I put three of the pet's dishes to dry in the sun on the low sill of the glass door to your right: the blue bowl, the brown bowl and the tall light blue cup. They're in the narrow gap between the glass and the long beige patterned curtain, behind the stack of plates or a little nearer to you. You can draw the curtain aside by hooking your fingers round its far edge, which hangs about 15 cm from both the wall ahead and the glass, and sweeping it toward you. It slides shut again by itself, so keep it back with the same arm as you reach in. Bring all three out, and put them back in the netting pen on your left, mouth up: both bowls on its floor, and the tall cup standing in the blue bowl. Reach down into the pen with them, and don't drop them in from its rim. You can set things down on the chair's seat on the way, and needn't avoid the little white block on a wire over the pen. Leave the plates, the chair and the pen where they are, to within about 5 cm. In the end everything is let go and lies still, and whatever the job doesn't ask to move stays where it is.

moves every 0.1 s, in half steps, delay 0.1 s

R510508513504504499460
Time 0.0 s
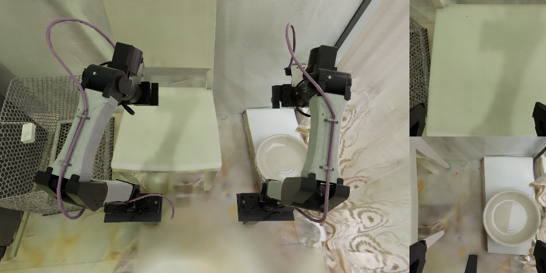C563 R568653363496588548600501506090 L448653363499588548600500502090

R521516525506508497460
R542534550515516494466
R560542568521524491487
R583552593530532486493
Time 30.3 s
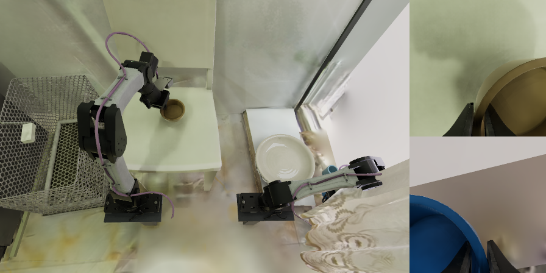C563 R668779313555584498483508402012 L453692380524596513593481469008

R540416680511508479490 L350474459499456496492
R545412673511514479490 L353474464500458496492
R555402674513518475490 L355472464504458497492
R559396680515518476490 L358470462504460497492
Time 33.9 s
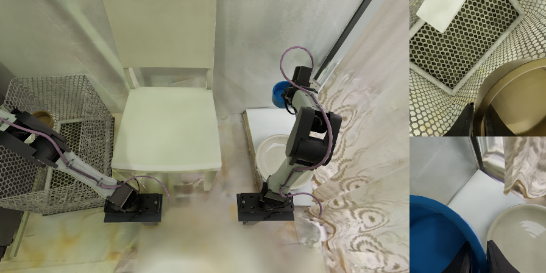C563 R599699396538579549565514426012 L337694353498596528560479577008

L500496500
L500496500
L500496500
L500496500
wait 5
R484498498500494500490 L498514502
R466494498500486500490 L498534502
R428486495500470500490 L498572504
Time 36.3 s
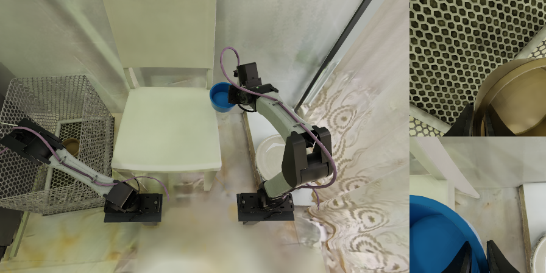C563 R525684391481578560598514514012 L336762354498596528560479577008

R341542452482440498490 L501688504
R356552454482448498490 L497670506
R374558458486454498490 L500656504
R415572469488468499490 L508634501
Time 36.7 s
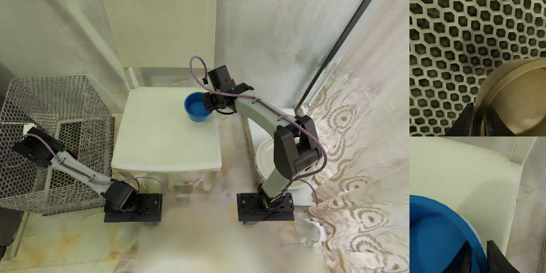C563 R500690384467582547591513540012 L335787354497596528560479577008

R444582481492480501490 L514620498
R471572492496488501490 L519600494
R485568494496494501490 L523586493
R489548491496494501490 L527566491
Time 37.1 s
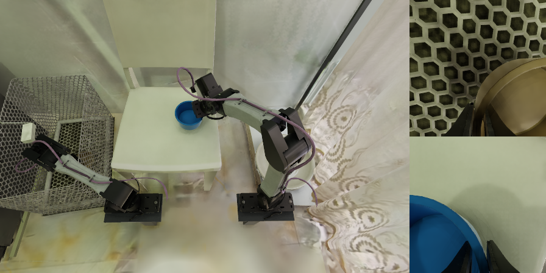C563 R494699383465583543588513546012 L333798355495595529560479577008

R491534491496494501490 L529554490497500496492
R493524489496494501490 L532546488497500496492
R496526487494494501490 L532546488497500496492
R498528486492494499490 L534546486495500493492
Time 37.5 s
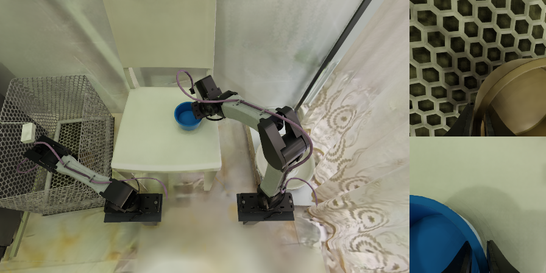C563 R493700384464582544588514546012 L332799356494595530560480577008

R498528484492496499490 L536546484495500491492
R500526486492496499490 L534542484495500491492
R499518488494496499490 L524528489495500493492
R499508494 L508510497
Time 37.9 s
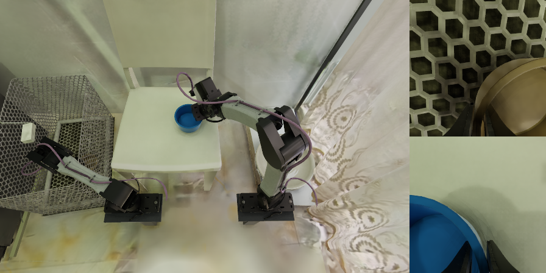C563 R493703382464584541587515547012 L337805353498596528560479577008

L496496501
L494494503
L496496501
hold
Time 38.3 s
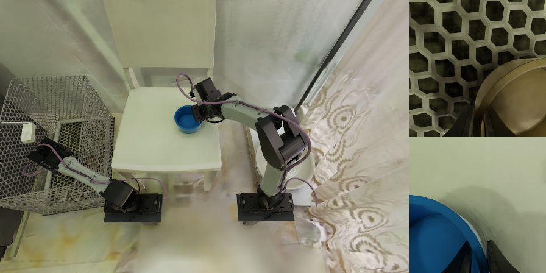C563 R493704382463584540586515548012 L336805354497596528560479578008

hold
hold
hold
hold
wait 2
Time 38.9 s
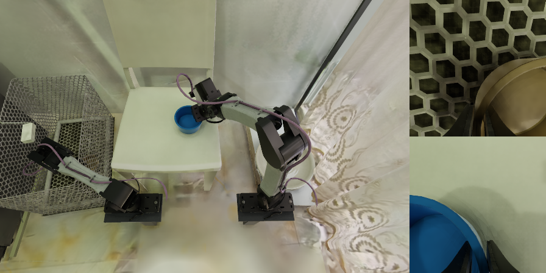C563 R493704382463584540586515548012 L337805354497596528560480578008

hold
R500500500500502500527 L498498500502500502520
R500500500500502500527 L498498500502500502520
R500500500500502500522 L498498500502500502516
hold
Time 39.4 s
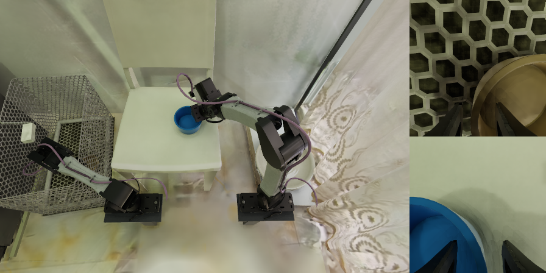C563 R493703382463583541586515548038 L337805354497596528560480578027

hold
hold
R504482499 L498478502
R504464497 L496458503
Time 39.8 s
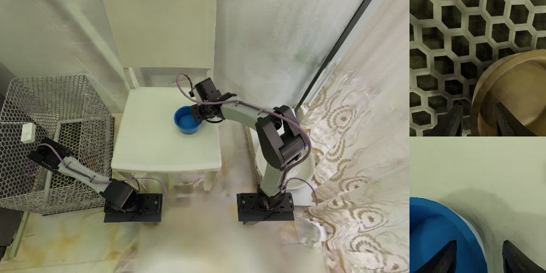C563 R493703382463583541586515548038 L338806353498596527560479578027

R512424497 L493418505
R516382502504504500500 L480382512
R561374526512518499500 L476346513503500504500
R608394543516532498500 L476328513
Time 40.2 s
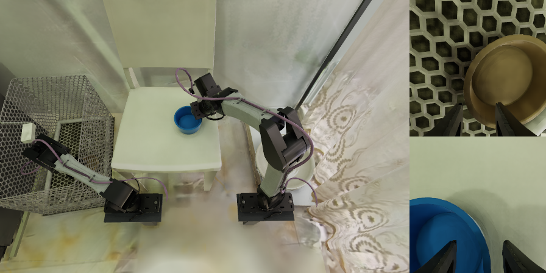C563 R493692382462583542586515548038 L338792353497596528560480578027

R654444561515546492500 L489324507
R673476572516554488500 L500330500
R673494572518554486500 L511336495497500494500
R668494573522554487500 L513336494497500494500
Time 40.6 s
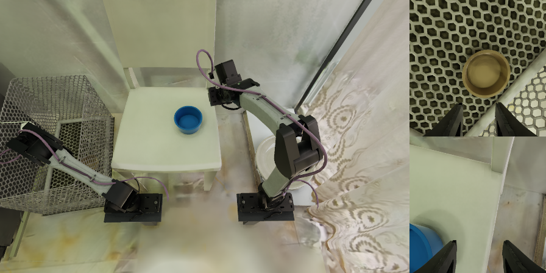C563 R517687392478581554596509526038 L335765354495596529560480577027

R665484581528554489500 L508328497
R665474587531554490500 L513326496
R667476585532554488500 L515330492497500494500
R667486585532554488500 L515332492497500492500
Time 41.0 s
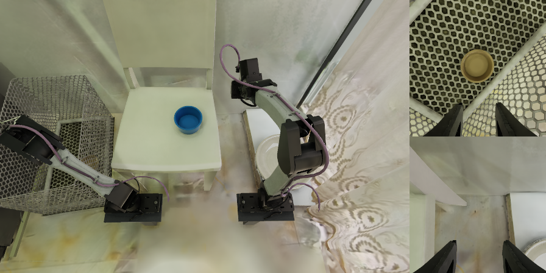C563 R543686404498574567600503499038 L334737355493595530560480577027

R668508579530552486500 L515330492497500492500
R670522573528552483500 L517324492497500492500
R673526570530550482500 L523320495497502494500
R673524568535548480500 L531322494497504494500
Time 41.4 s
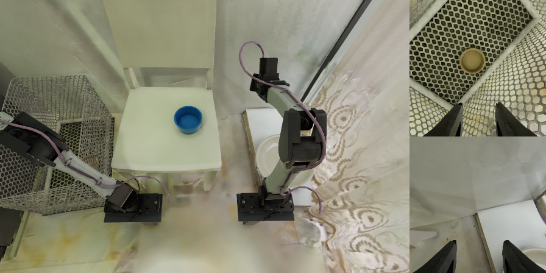C563 R568691415521567572596498474038 L332711356492595530561481577027

R673520568537546478500 L577346497495518493500
R675518566539546477500 L616370504493532495500
R675514566539546475500 L661412516492550499500
R677504568540548473500 L674442523494560503500
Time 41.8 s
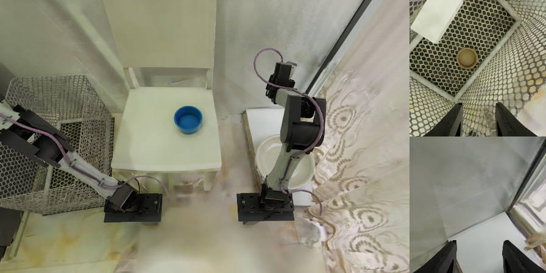C563 R594702422542556571587495452038 L343688359494595531569482570027

R679490572544548473500 L678468524495564507500
R681482570546548471500 L664476528499566512500
R684484557542548473500 L656476529500566516500
R686490543535548474500 L647472534502564518500
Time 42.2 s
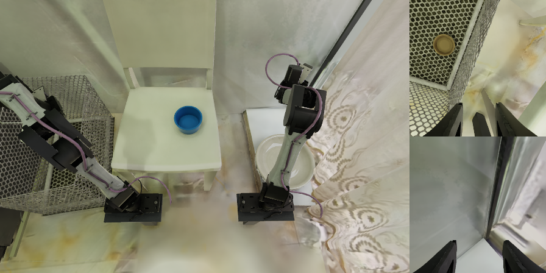C563 R620708433563539567574496433038 L374683363503596529589484543027

R688490525527544477500 L645470536504564521500
R688488511521544480500 L643472534504562521500
R688490497514542484500 L644480522504562519500
R687494489510540485500 L646484512502560518500
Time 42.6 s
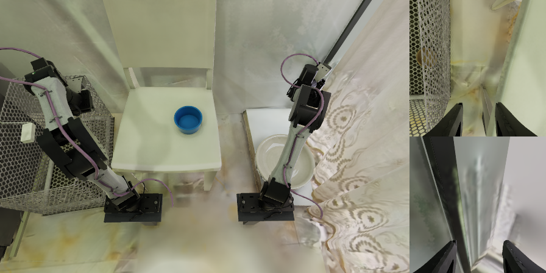C563 R648708438579525556558501418038 L401679370506595530599491509027

R676514463501544492500 L647490498502558518500
R666534442494550499500 L646494490502556518500
R617554397488558513500 L645498482504552519500
R571564362487566525500 L644500479504550519500
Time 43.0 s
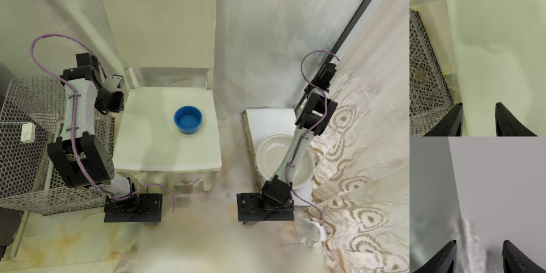C563 R674709434590520538539502408038 L429678369509596528597498474027

R532578335485570537500 L643500481504548519500
R515568325489572539500 L641500483504546517500
R509552332497568542500 L641502485506544517500
R508550338505564543500 L639502487506542517500
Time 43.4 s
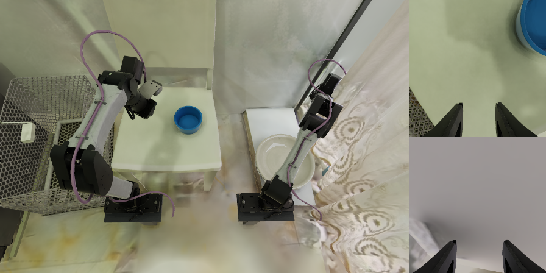C563 R676727412590543508510497401038 L456678364512596526583505444027

R508570338507554545500 L630504492504540517500
R500596337504546549500 L621504499504536515500
R491606342503532545500 L600500504504528513500
R487602355508522537500 L584498504507522511500
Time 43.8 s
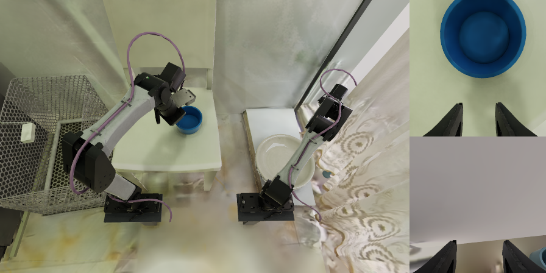C563 R676743387577563488487497401038 L479679360512596523565510424027

R488590364509512527500 L561496510505516509500
R501572379514506518500 L545498510505512509500
R512554399519504510500 L523500511503504506500
R521544412517500506500 L507502509501500506500
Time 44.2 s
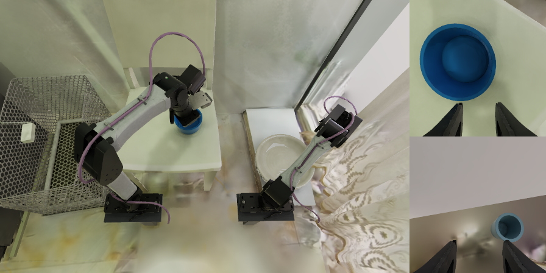C563 R670764361562576482481492402038 L487679360512596524558513419027

R524530434516498502500 L499500510
R525524447514496502500 L499500510
R521518462510496501500 L499500510
R514518469506496501500 L499502508
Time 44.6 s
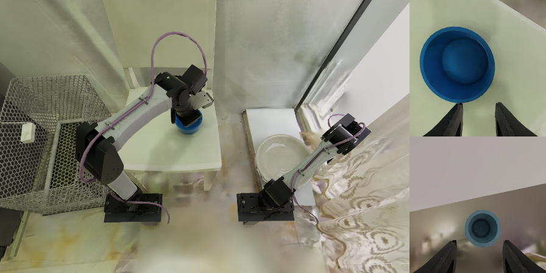C563 R672770350560579486480498402038 L488679360512596525558513419027

R509512479 L497502506
R504510486 L498502504
R501510488
R502510486
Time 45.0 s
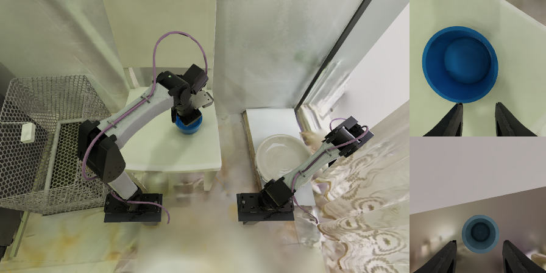C563 R673770350560579489481501402038 L487679361510596525558514420027

R500510484
R500510484
R498510484
R498510486
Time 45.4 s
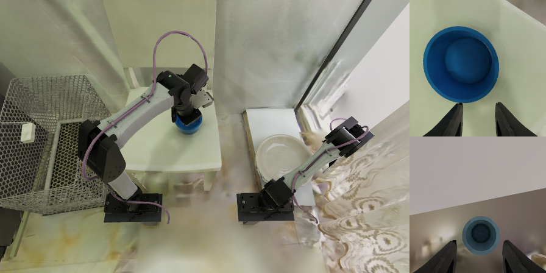C563 R673770349560579489482501402038 L487679361510596525558515420027

R497510492
R497508496
R496504498
hold
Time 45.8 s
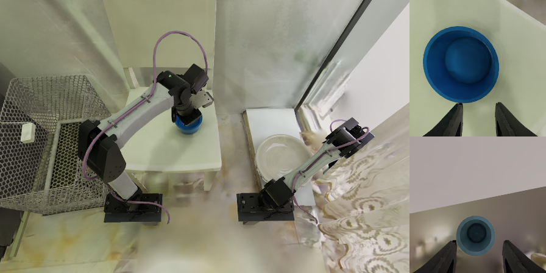C563 R673772348560579488481500402038 L487679361510596525558515420027

hold
hold
R502514502500500500540 L508514501500502500511
R504530502500500500540 L514528502500504500511
R507556505500500500528 L526556503502506500506
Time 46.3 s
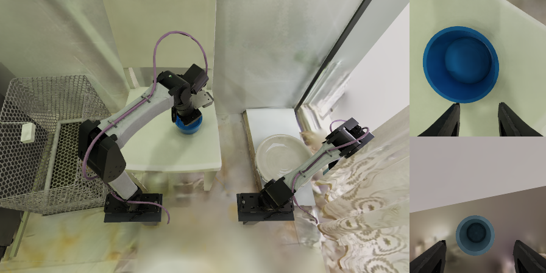C563 R672774348559580488482499402077 L488679361510596525558515420037

R515568510500500498507 L534582502500508500500
R521568513 L532596504500508500500
R521562513 L529594512502506496500
R521554513505500495500 L522580515507504495500
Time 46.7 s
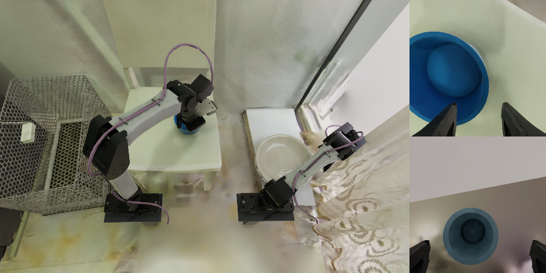C563 R672787347558581487482497402084 L491693360508597522555514417037

R521550511505500495500 L518568514507502493500
R521540509505500495500 L517552512507502495500
R519532508 L513542510507502495500
R517514508 L509528507504502497500
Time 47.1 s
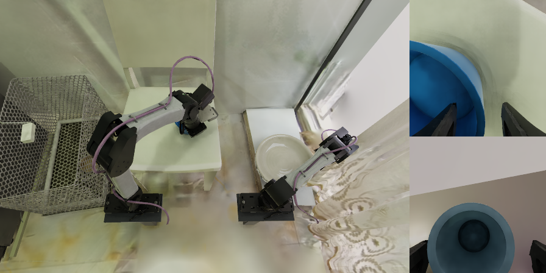C563 R673796347558581487481498402084 L493702362510597523555514417037

R515502510 L506518503
R515492510 L504510502
R515492510 L502510498
R515492510 L500510498
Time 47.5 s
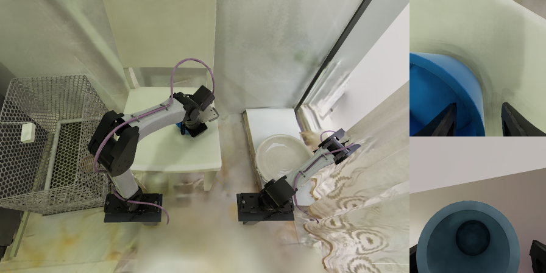C563 R673797347558580487481498402084 L493703362511596525555515418037

R515492510 L499510496
R513494508 L499510496
R507496505 L499508496
hold
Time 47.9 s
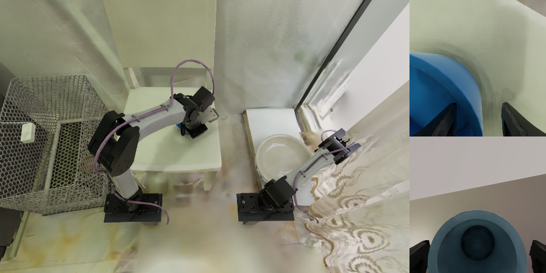C563 R675796349560579488481500402084 L493704362511596524555515417037

hold
hold
hold
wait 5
R500500500498500500460 L500500500500500500462
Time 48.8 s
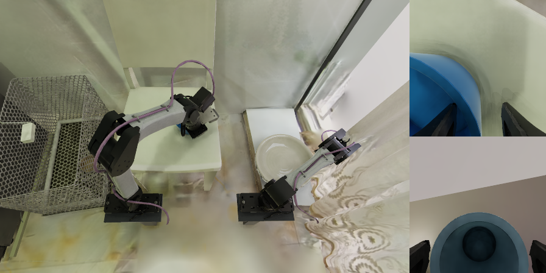C563 R675796349560580489482500402084 L493704362511596525555515417037

R500500500498500500460 L498500500500500500462
R500500500500500500460 L498500500500500500484
R500500500500500500460 L500498500500500500492
R500500500500500500460 L500498500500500500492
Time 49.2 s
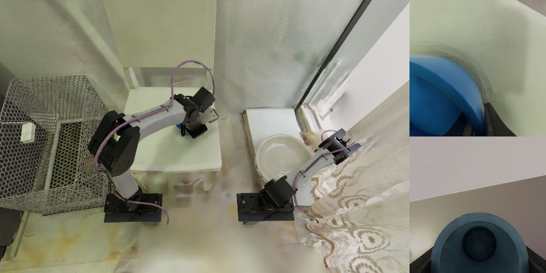C563 R675796349560580489482500402054 L493704362511596525554515417008

R500500498498500500460 L500498500500500500492
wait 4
R498482500 L500480500
R498464500 L500464500
R494426501 L490426503500498500492
R496388503500498500490 L483394508502494496492
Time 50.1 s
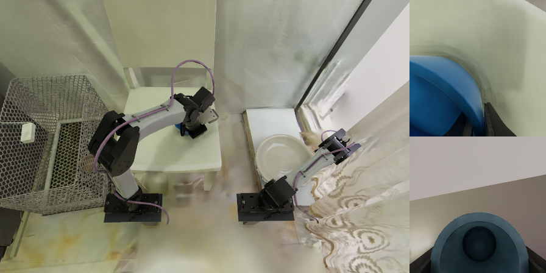C563 R673796347558581488482498402054 L493702361509597523554514417008

R509356539502478496490 L436394512504482497492
R525340576507460491490 L386406510504470497492
R524356602509442493490 L342434509502460498492
R510380616507428495490 L328458505500458500492
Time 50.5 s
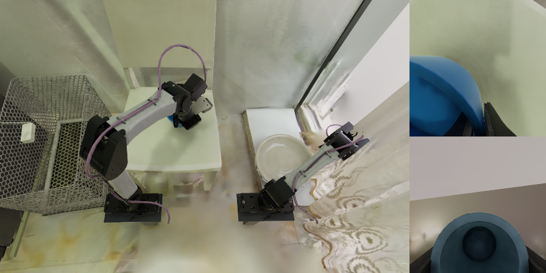C563 R674777351559580494494497400054 L480689365508596527565515426008

R497400621504422499490 L330478503498460500492
R491406620504418499490 L338484504498462498492
R483394619506418499490 L344480507500464496492
R477380620506418499490 L348478508502464496492
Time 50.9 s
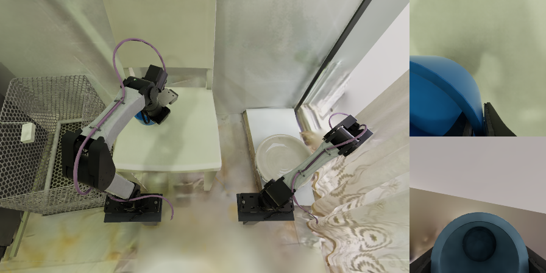C563 R673767366556581516530498405054 L450687367499597525582515445008

R444362610506428499490 L352476510504466497492
R411354598506440499490 L352476510504466497492
R381352580506452499490 L351474512506466497492
R371358569506460499490 L351472518508466499492
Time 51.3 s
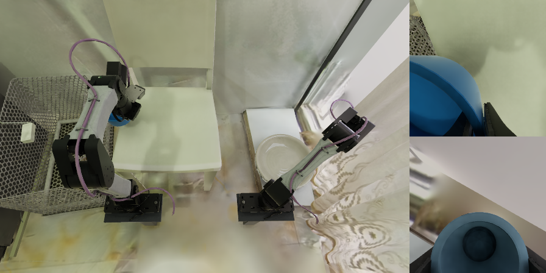C563 R663749379550581532557498418054 L423686367493597524593514467008

R370364559506464501490 L350478510506466499492
R373368551506468501490 L351486500506464499492
R369372546506470501490 L351490480506462499492
R364376542506470501490 L353492468506460499492
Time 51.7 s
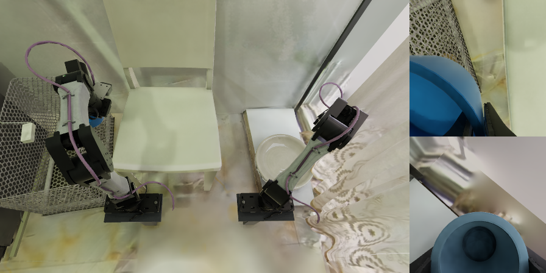C563 R644730387544580540570498428054 L398686366488597521598514490008

R360380537506470503490 L354494460508460499492
R359386533504470502490 L352494458508458501492
R357388529503472504490 L352496456510458503492
R354392524501472504490 L348494459510458503492
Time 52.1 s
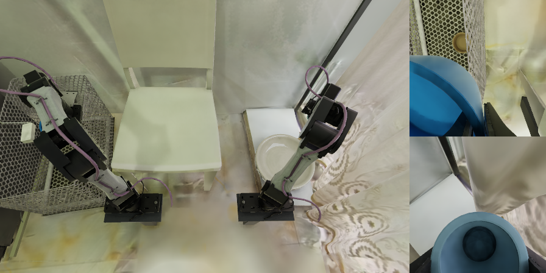C563 R623713395537579549581498442054 L374688355484597516598513516008

R351398516501472506490 L346494459511458505492
R352400510501474504490 L342494458509456505492
R351406502501472504490 L346500455509456505492
R347410497504472502490 L347506453507454505492
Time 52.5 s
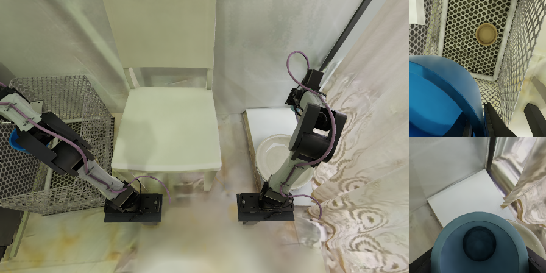C563 R598700398526581553591499458054 L349690346480597512591514539008

R344418491506470503490 L372546458507460505492
R343426485506468503490 L395582465505464505492
R341432481506468503490 L438622482506476503492
R342438477506468503490 L460644497505486505492
